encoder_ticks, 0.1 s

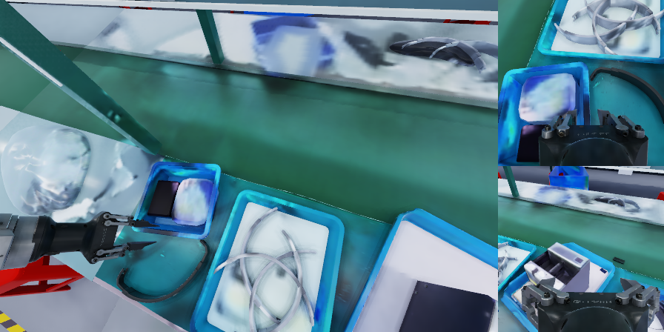R joints -144 48 111 121 55 -31 -48, 295 -471 273, 75 29 -59, 35 -94 -1, 102. L joints 97 28 -17 -117 -52 0 19, 366 270 87, 26 -45 -85, -96 -22 -17, 34. Camera 434 -7 504, 35 26 -90, 34 -93 -14
414,2599,3311,3424,2670,1692,1498,102,3155,2366,1856,716,1451,2045,2264,34

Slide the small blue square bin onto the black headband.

414,2599,3311,3424,2670,1692,1498,102,3188,2356,1835,726,1461,2046,2257,34
